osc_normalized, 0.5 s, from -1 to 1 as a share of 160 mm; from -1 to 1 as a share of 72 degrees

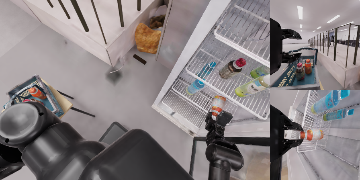R 534 -249 70, 72 1 -69, 17 -97 17, 36. L -133 577 283, 34 93 -16, -5 -15 -99, 59. Camera 123 51 937, 24 20 -95, 64 -77 0

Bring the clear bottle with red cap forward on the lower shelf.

[-0.212, 0.018, 0.195, -0.471, -0.135, 0.311, 1.00, 0.000, 0.000, 0.000, 0.000, 0.000, 0.000, -0.13]
